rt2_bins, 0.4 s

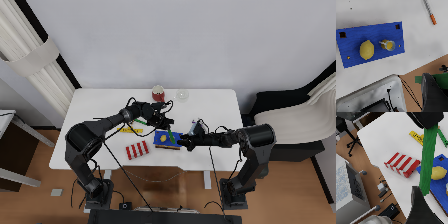R 230 -74 226, 19 86 -47, 84 -39 -37, 34. L 278 -6 267, 6 -49 -87, -19 -86 47, 12. Camera -135 -16 1090, 52 1 -85, 1 -100 -1

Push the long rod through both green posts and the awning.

0 131 120 121 121 129 123 167 131 124 130 133 122 131 255
